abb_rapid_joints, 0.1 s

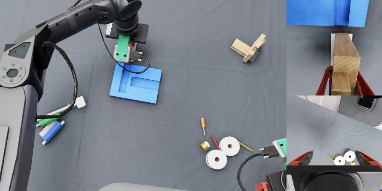R joints 39 119 -22 2 -90 78, 194 -266 194, -11 1 -99, -32 95 4, 98. L joints -28 173 -122 11 80 133, 556 114 71, 0 -1 -100, 8 100 -1, 20. Camera 206 41 921, 22 2 -97, 9 -100 0
T_ROB_R: MoveAbsJ [38.6,118.6,-22.1,2.0,-89.9,78.3], vmax, fine, tool0;
T_ROB_R: g_MoveTo 97.6;
T_ROB_L: MoveAbsJ [-28.0,172.9,-121.9,11.1,80.0,132.9], vmax, fine, tool0;
T_ROB_L: g_MoveTo 20.0;

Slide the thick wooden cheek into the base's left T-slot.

T_ROB_L: MoveAbsJ [-27.7,173.2,-122.1,11.3,79.9,133.1], vmax, fine, tool0;
T_ROB_L: g_MoveTo 0.0;
